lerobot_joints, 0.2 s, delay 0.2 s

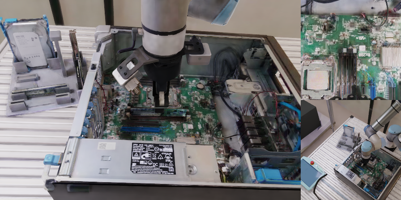R joints 61 -91 134 -134 -87 63, 397 -59 67, 0 5 -100, 100 -6 0, 3. Camera 759 -129 472, -69 9 -72, 6 100 7
{"j1.pos": 60.7, "j2.pos": -90.5, "j3.pos": 133.9, "j4.pos": -133.8, "j5.pos": -86.5, "j6.pos": 62.9, "grip.pos": 3}

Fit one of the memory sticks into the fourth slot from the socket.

{"j1.pos": 60.7, "j2.pos": -89.7, "j3.pos": 134.3, "j4.pos": -135.1, "j5.pos": -86.6, "j6.pos": 62.9, "grip.pos": 0}
